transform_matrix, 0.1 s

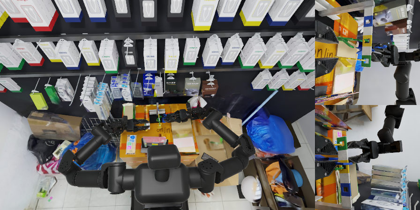R 410 -38 189, -7 96 -27, 100 5 -8, 12. L 379 87 148, 17 -95 -26, -98 -18 0, 30. Camera -81 25 1275, 48 -1 -88, -1 -100 0
right matrix: 0.062 0.996 -0.065 0.410 0.269 0.046 0.962 -0.038 0.961 -0.077 -0.265 0.189; gripper: 0.012
left matrix: 0.044 -0.984 0.174 0.379 -0.257 -0.179 -0.950 0.087 0.965 -0.003 -0.261 0.148; gripper: 0.030

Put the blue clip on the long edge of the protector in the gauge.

right matrix: 0.100 0.993 -0.066 0.376 0.283 0.036 0.958 -0.042 0.954 -0.115 -0.277 0.203; gripper: 0.000
left matrix: 0.044 -0.984 0.174 0.380 -0.257 -0.179 -0.950 0.087 0.965 -0.003 -0.261 0.148; gripper: 0.031
